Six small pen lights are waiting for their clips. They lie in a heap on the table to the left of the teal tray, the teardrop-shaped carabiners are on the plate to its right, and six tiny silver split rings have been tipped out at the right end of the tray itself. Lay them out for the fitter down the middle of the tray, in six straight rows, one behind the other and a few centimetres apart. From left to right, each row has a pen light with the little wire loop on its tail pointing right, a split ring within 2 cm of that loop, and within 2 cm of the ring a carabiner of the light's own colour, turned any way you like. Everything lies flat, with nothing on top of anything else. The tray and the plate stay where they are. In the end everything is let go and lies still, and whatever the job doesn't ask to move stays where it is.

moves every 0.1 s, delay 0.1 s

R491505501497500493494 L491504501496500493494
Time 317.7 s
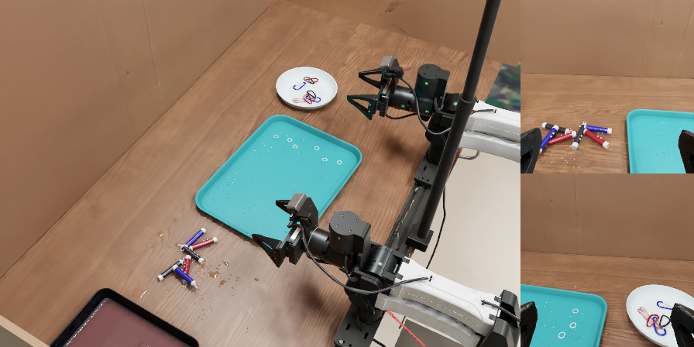C548 R558729528409505541541500591094 L501731424414507551551497586095

R481510502494501486494 L482507502492500487494
R474512502491502481487 L476505503490500483487
R472500504492503483487 L475491504491502486487
R471492507493505485487 L473486505491502488487
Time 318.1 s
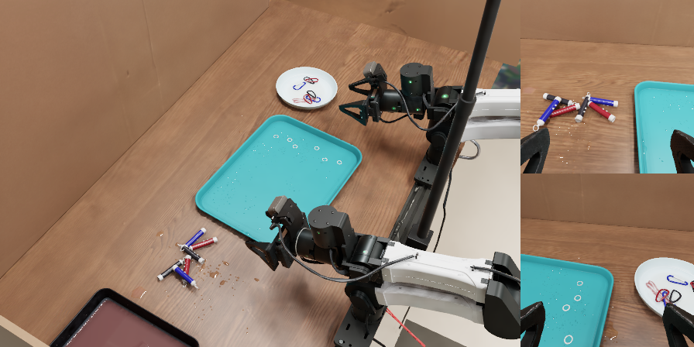C548 R551739527413532537539498592078 L495740424419535547549496587078

R470493508492505486487 L472487506491503488487
R469495507492505485487 L472491506491502487487
R468497506491505485487 L471491505491502487487
R466496505491504486487 L470492504490501487487
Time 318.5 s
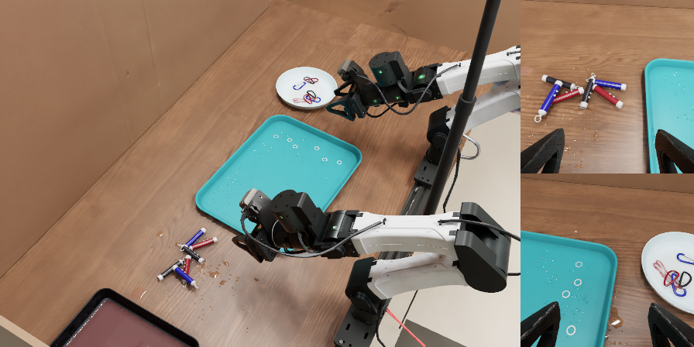C548 R543744528426558535541498591058 L487744425431559541549496587058

R465496505491504486487 L467489504490501488487
R464496505491504486487 L466491503490501487487
R463497504491503486487 L465492502490500487487
R462498503491503487487 L464493501490500488487
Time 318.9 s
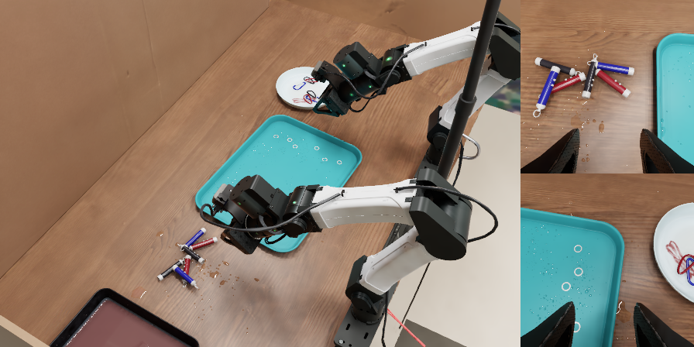C548 R535748530444578529543497590037 L479746427448579534550495587037

R460499502490503486490 L463493501490500488491
R460501501490502486495 L463495500489499488500
R459501500489502487500 L464496500489499487500
R462505499489502486500 L467500499488499487500
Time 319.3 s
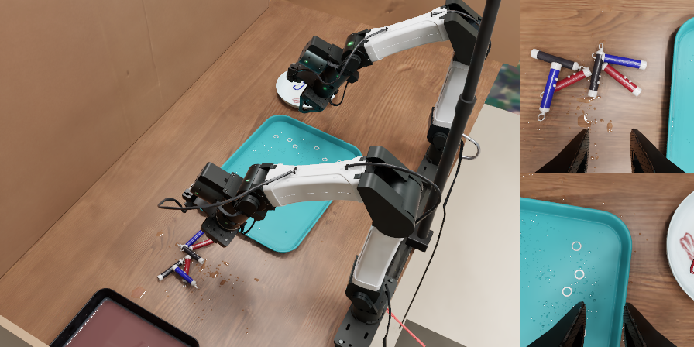C548 R526752531466592521545496589028 L471749427468592523549495587029

R464507499489502486500 L469503499488499487500
R470511499490502487500 L474506499489500489500
R476512499491502489500 L479507500491500491500
R481511500492502492500 L484506500492500493500
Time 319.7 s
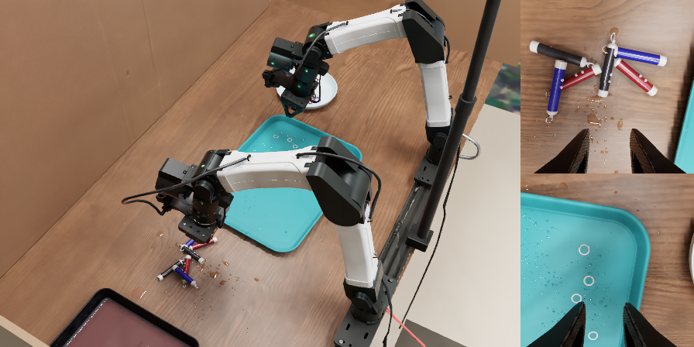C548 R519757531487599510546496589028 L466753427488599511548496587029

R484509500493502494500 L486504500493500495500
R487507500495502496500 L488503500495500496500
R489506501496502497500 L491503501496500497500
R491506502496502497500 L492503502496500497500
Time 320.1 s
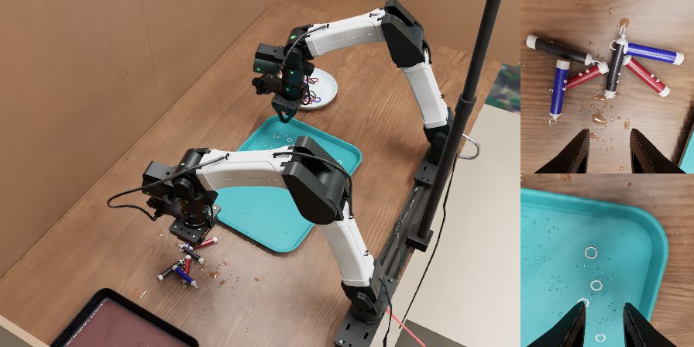C548 R517761530496600505545498589028 L464756426497600505548497588029

R491506502496503497500 L492503502496500497500
R492507503496503496500 L492503502496500498500
R492506504497503497500 L492502502497500499500
R492503504498502500500 L493499502
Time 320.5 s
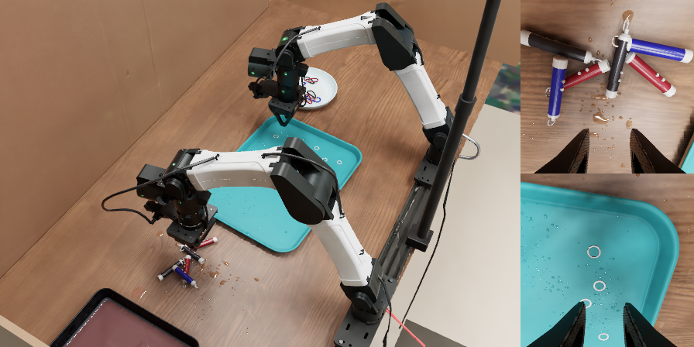C548 R517763529502600501546498589028 L464759426503600501548498588029

R493501504 L493497502
R494499504 L494496502
R494499505 L494496503
R494499505 L493496503
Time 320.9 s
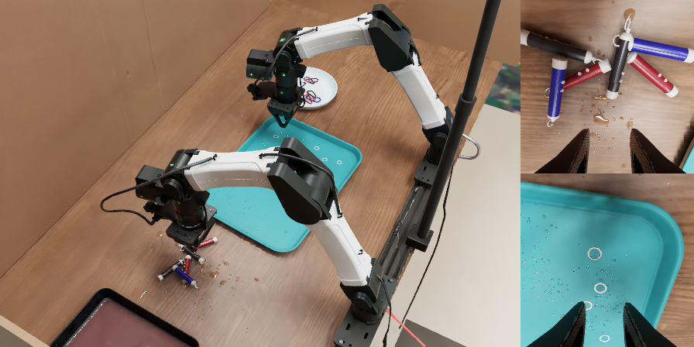C548 R517764529503600500546499589028 L463759426503600501548498588029

R494499504 L495497502
R495499504 L497500500
R497501502 L499501500
R498501501
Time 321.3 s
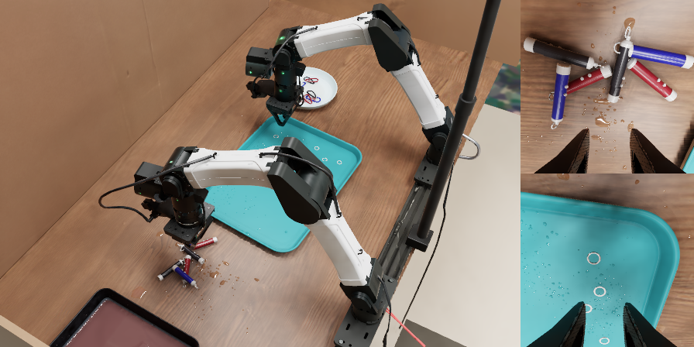C548 R515764530501600500547499588028 L462758427501600500548499588029

hold
hold
hold
hold
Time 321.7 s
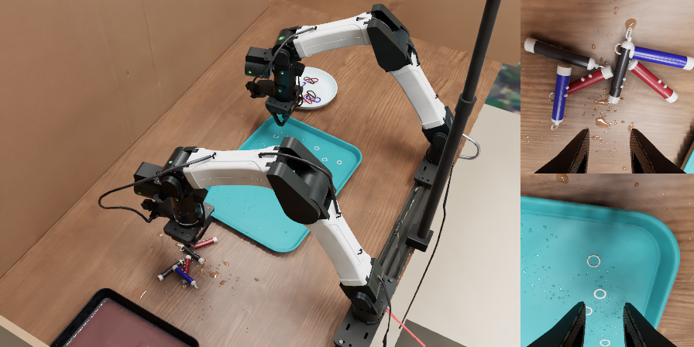C548 R515764530501600500547500588028 L462758427501600500548499588029

hold
R494495501501500502500 L495494503501495502494
R488490502501500504500 L490489507502490504494
R487491501501499504500 L492491510502483504495
R491495498 L498496512501478502500
R494500494500498499500 L502500515501474500500
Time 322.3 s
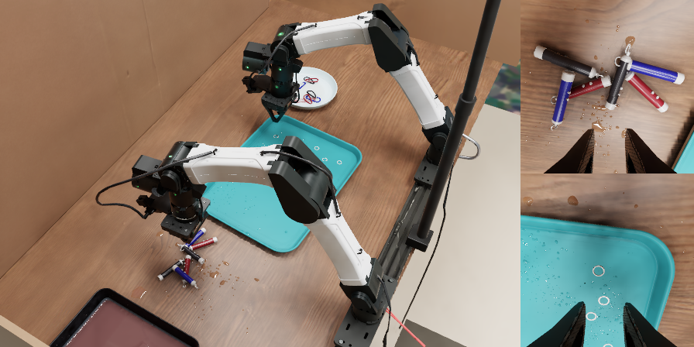C548 R511761531496600501547501588028 L460755430498600501537500593021

R494502492500497498500 L502500517501471499500
R493503492500497499500 L502501517501470499500
R494503492500497500500 L502501516501469499500
R496512492500496499500 L502505513501469499500
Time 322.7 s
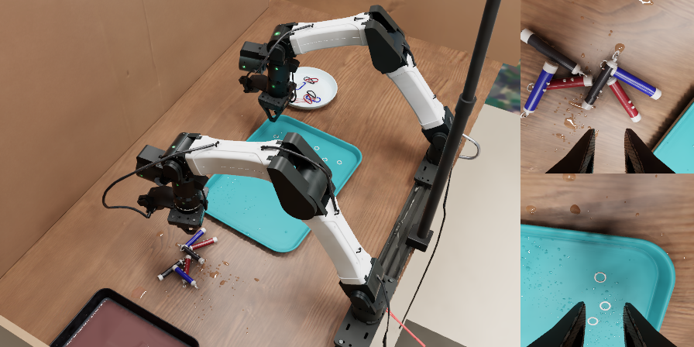C548 R509761532497600501547501588028 L461755436498600501510499599021

R496520492500496499500 L501508510501469500500
R498528491500496499500 L501516505501472499500
R503531490500496498500 L502521501501476499500
R509531489499495495500 L505525498500481498500
